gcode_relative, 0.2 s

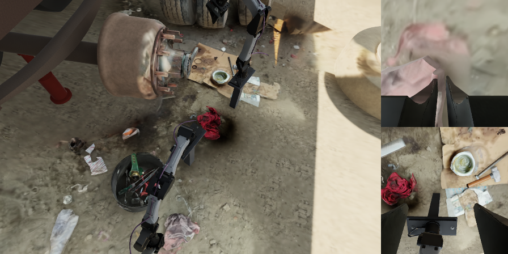R 269 -351 641, 46 0 -89, 2 -100 1, 87. L -194 819 27, -56 26 -79, 78 50 -38, 10. Camera -335 738 1387, 31 -41 -86, -80 -60 0

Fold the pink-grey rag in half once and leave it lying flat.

T2 G91 G1 X1.1 Y-3.5 Z8.5 A6.8 B3.9 C1.1 S8.4
